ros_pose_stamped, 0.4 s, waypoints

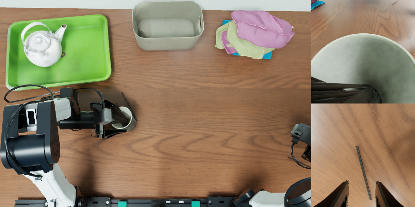R 162 -463 88, 1 2 -100, 78 -62 0, 25. L 275 119 64, 6 -97 -23, -100 -7 0, 66. Camera 44 39 904, 33 -3 -94, -1 -100 3
right_pose: {position: {x: 0.1624, y: -0.4634, z: 0.0884}, orientation: {x: -0.900, y: -0.435, z: -0.009, w: 0.004}}
right_gripper: {position: 0.0250}
left_pose: {position: {x: 0.2748, y: 0.1190, z: 0.0636}, orientation: {x: 0.572, y: -0.537, z: 0.453, w: 0.422}}
left_gripper: {position: 0.0661}

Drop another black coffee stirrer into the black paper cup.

right_pose: {position: {x: 0.1550, y: -0.4671, z: 0.0814}, orientation: {x: -0.898, y: -0.440, z: -0.002, w: 0.003}}
right_gripper: {position: 0.0262}
left_pose: {position: {x: 0.2747, y: 0.1190, z: 0.0634}, orientation: {x: 0.572, y: -0.538, z: 0.453, w: 0.422}}
left_gripper: {position: 0.0655}
